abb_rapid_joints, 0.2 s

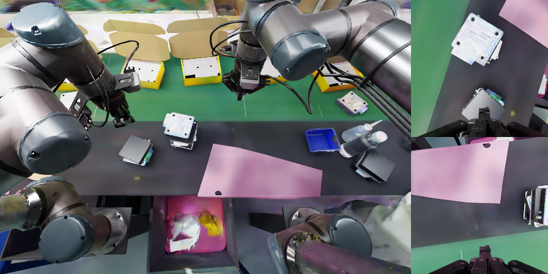R joints 107 -90 97 -97 -89 27, 424 -109 275, -1 0 -100, 16 99 0, 0. L joints 46 -112 116 -95 -91 -148, 335 248 269, 0 -1 -100, -97 -26 0, 0. Camera 72 5 750, 39 0 -92, 0 -100 0
T_ROB_R: MoveAbsJ [107.5,-89.8,97.4,-96.6,-89.4,27.1], vmax, fine, tool0;
T_ROB_R: g_MoveTo 0.4;
T_ROB_L: MoveAbsJ [46.3,-111.7,116.0,-95.2,-90.7,-147.9], vmax, fine, tool0;
T_ROB_L: g_MoveTo 0.4;

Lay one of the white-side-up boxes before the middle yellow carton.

T_ROB_R: MoveAbsJ [109.2,-86.7,95.1,-95.8,-88.2,29.3], vmax, fine, tool0;
T_ROB_R: g_MoveTo 0.0;
T_ROB_L: MoveAbsJ [45.2,-112.3,118.0,-98.6,-91.5,-156.0], vmax, fine, tool0;
T_ROB_L: g_MoveTo 0.0;
